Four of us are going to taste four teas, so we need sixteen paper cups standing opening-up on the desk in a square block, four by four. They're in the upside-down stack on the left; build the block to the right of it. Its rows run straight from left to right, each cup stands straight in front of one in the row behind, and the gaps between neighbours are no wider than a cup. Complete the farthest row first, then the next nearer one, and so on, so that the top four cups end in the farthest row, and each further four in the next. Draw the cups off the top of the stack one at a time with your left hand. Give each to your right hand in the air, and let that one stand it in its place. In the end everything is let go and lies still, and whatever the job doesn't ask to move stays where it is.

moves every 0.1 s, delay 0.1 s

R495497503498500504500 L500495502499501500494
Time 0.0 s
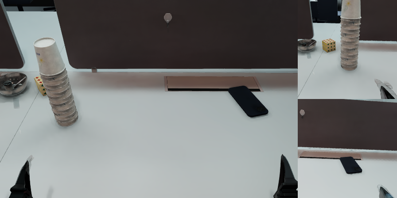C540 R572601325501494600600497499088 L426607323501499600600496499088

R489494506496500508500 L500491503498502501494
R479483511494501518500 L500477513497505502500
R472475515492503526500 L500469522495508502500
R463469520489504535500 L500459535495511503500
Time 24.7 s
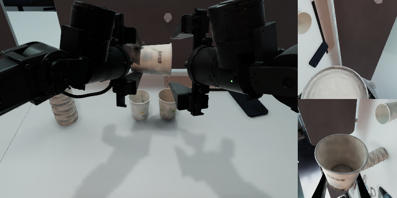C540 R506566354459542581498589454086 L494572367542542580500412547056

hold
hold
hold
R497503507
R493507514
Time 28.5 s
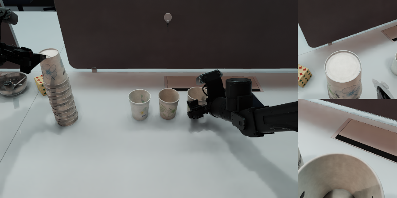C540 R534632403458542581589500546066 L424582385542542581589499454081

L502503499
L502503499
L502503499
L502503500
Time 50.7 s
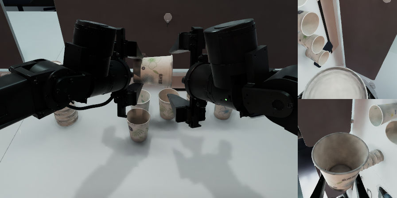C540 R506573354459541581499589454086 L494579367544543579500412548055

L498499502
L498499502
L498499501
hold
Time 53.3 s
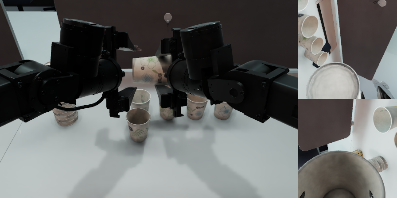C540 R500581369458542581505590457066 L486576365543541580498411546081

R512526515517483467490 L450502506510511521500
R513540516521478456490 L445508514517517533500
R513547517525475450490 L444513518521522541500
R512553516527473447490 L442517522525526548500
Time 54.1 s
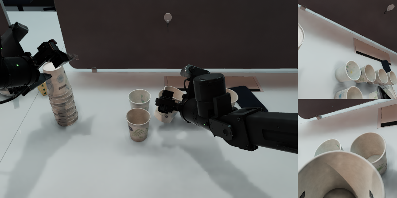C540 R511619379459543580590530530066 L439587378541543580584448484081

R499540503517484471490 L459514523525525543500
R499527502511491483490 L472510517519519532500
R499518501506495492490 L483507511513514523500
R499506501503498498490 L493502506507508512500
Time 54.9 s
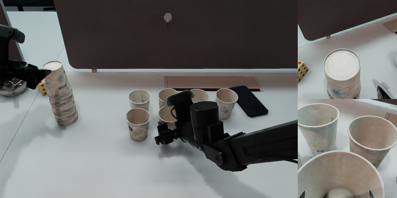C540 R510632380458542581589500546066 L424593385542542580589498454081

hold
hold
hold
hold
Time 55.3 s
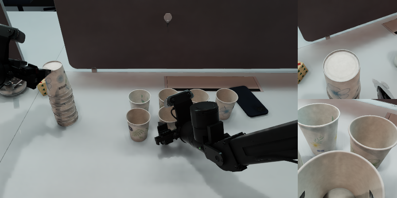C540 R510632380458542580588500547066 L425593386543542580588498453081

hold
R500503500 L504505505
R500505500 L507509512
R500508500 L510515521
R500508500 L514517527
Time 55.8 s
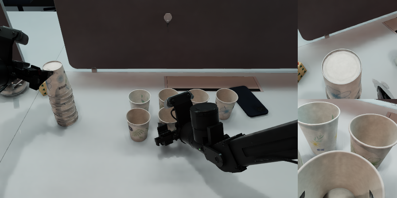C540 R510634380458542580588500547066 L427598391544543579588498452081

R500505500500500500521 L512515525501499500492
R500502500500500500521 L509511520502499500492
R501501499499500500515 L504503512502499500470
R501500497 L500499506501498500474
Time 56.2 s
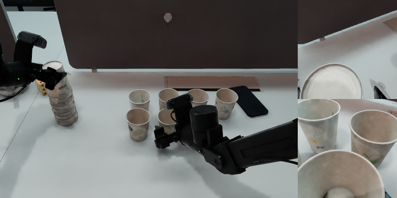C540 R510635380457542580588500547086 L431602397544543579587499451060

R503496493 L499493502501498500485
R506489489 L499490501501499500493
R506481487 L499476500500499500493
R506479485 L500464499500499500493
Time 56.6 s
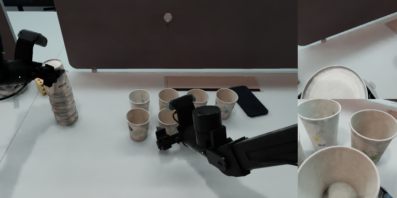C540 R512630376457541580588500547086 L431597397544543579588499452056

R505476485 L500455498
R503473486 L500454497
R499469487498502503500 L501460496499499499490
R497468488496504505500 L501469496498498498490
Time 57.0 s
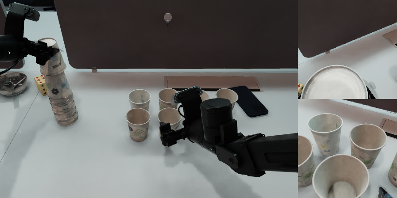C540 R513619371457541580589503546086 L431579397544541580588500452056

R497464488493507512500 L508485493494495492504
R497463488490509517500 L515496491491493486500
R497463487486513524500 L528501485487489479490
R496463486484515528500 L535499481486486474490
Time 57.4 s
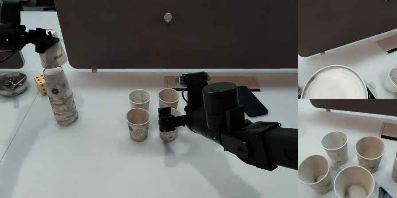C540 R511604367457540581590529534086 L439578393544543579590478462056

R496464485482517532500 L543498478484483469504
R497464485481518534500 L545499477482480465500
R497466485480519536500 L550502475480478462500
R497468486479520538500 L551503474479477460490
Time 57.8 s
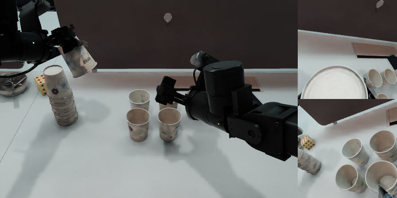C540 R509591362457540581576565508086 L456578385545543578580442486056

R498472486479520538500 L552504473479477460490
R499474487479520537500 L551504474479477460504
R499478488481518534500 L548505476480477462500
R499481489483517532500 L544505478481478464490
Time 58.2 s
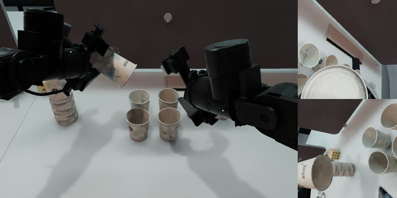C540 R507580358457540581537589475086 L479581374545543578543413523056

R499488491485515527500 L537504481484481468490
R499491492487513523500 L532503484486483472504
R501496494490510516500 L521501490490487480500
R502498496493507512500 L513501494493490486500
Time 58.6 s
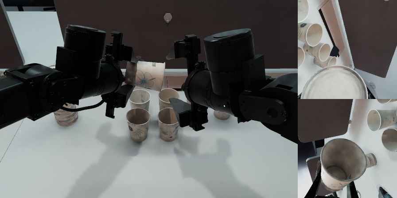C540 R506577355457541580505590456086 L493582367545543578507411544056

R502498498497505506500 L505501498496493493490
R501499499499503502500 L500500500499496497490
L498500501500498499504
R502499500 L498500501
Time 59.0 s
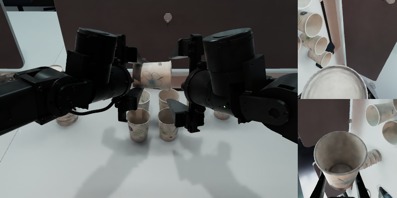C540 R506577354458541581498589454086 L494582367544543579500412548056

R502499500 L498500501
L499500501501498499490
L499499501501498500504
hold
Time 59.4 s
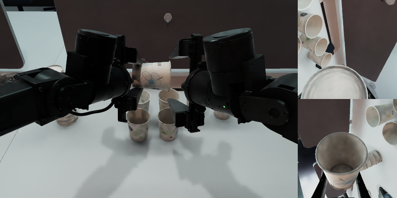C540 R506577354459542581498589454086 L494582367543543580500412547056

L500499500500500500490
hold
L500499500500500500504
R497503506
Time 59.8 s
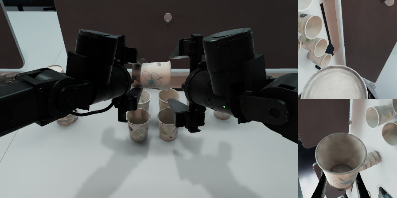C540 R506577354459542581498589454086 L494582367543542580500412547056

R493507514
R487514525 L500500500500500500490
R484517532
R485514529 L500500500500500500504
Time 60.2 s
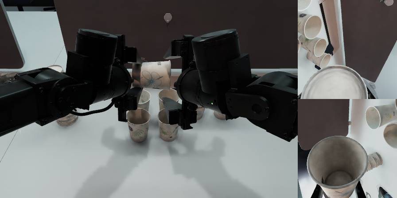C540 R502581361460543581499588453086 L494582367543542580500412547056

R488509523
R493503513502498501472
R497500506501498501472
R498499502501499500484
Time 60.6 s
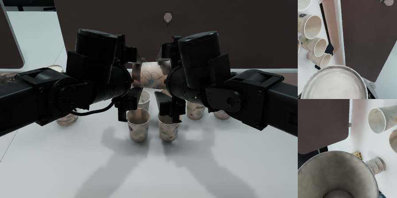C540 R500584367459542581498589454067 L494582367543543580500412547056

R498501501500499500493 L500500500500500500490
R499501501500499500493
R498501501500499500492 L500499500500500500504
R498501501 L500499500500500500527
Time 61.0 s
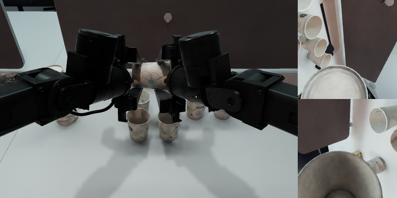C540 R499584368459542581498589454066 L493582367542543580500412547060

L500500500500500499527
R501500501 L495499496500500500517
R503499501 L489497493
R515499505503497494490 L476496493500501501500
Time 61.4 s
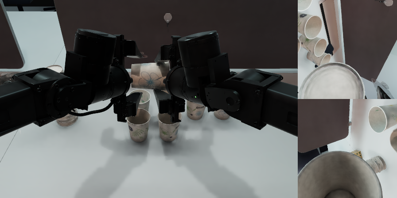C540 R500584368458542580500589454066 L491580366543541580499412547081

R526500508506495488490 L467498494500501502500
R540501512513489476490 L455500501505506512500
R546503513517483467490 L449502506510511521500
R549518515522478457490 L444508513517517533500
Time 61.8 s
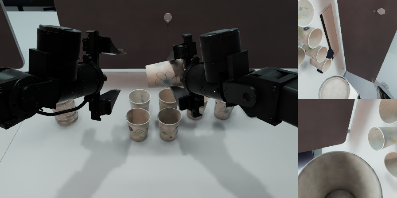C540 R513585373459542581526590466066 L476579366543541581510409541081

R549531515525475450490 L444514518521521541500
R541547513526472446490 L442518522525525548500
R534554512528471445490 L440519525528528552500
R519561508526472449490 L441522526529529554500
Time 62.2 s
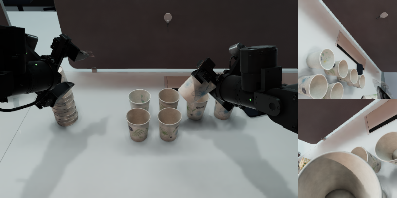C540 R532606379459543581584553514066 L448587375541543581570429502081

R507562504525474452490 L444521526529530553500
R500555502521479462490 L453516524527527548500
R499550502518484470490 L459514522525525543500
R499534502512490483490 L472510517518519532500
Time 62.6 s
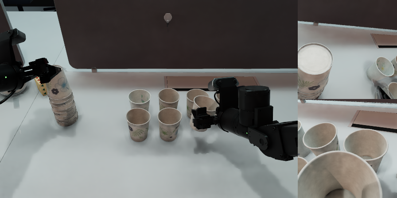C540 R533626379458544580590509542066 L429594383541543580591476466081

R499523502506495493490 L483507511513514523500
R499508502503498498490 L492503505507508512500
R500503500 L498502501503504505500
hold
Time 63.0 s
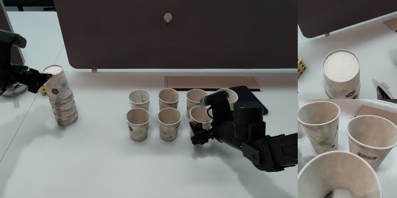C540 R533632380458542580588500547066 L424596386543542580589498454081

hold
hold
R500503499 L504505506
R500506499 L507510512
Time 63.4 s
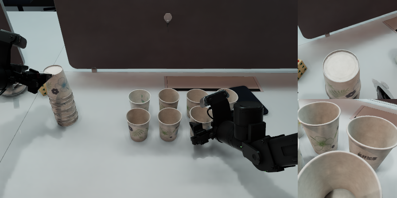C540 R533632380458542580588500547066 L424596386543542580588498453081

R500508500 L511516520
R500509500 L513519526
R500505500500500501521 L510517524501499500493
R500504499500500500521 L507513519501498500493
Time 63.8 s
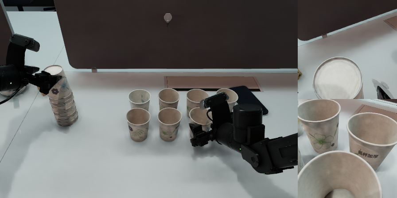C540 R533634380457541581588500547072 L429604394544543579588499452079

R501502497499500500514 L503504512501499500470
R501500497 L500500506500499500474
R503493493 L499495501500499500485
R505486489 L500493500499499499494
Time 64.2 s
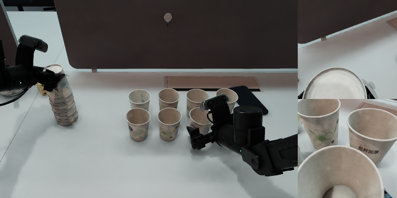C540 R534634379457542580588500547086 L430604397544542580588500452055

R506478486 L499480499499499499494
R506475485 L499466499500499500494
R501469485 L500456498500499500504
R497467486 L500454497
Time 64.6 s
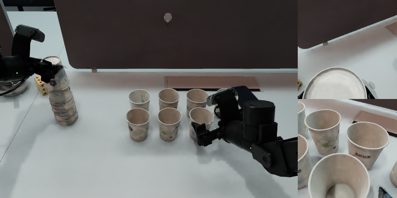C540 R536621374457540581589500547086 L430591398544541580588500452055

R492463488497502503500 L500463496497499499500
R488460490495503506500 L500470496496498498500
R486459489492507512500 L508485493493495492500
R485459487489510517500 L515498490491493487500
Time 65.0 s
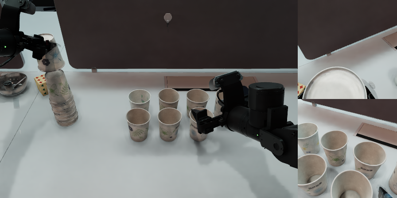C540 R531607371457540581589508544086 L431579397543541580589497454055

R482461485485513524500 L527504485487489479500
R481462485483515528500 L533500482485486474500
R481465485481517533500 L542499479483483468500
R481467485480519535500 L546502476481481465500
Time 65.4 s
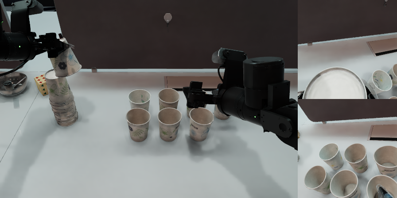C540 R523591365456540581586544525086 L445581390544543579588463471055

R481473485479520537500 L550504474479479462500
R481477485479520538500 L552505474479477460500
R483485486479520538500 L552506474478477460500
R483489487480520537500 L551506475478477460500
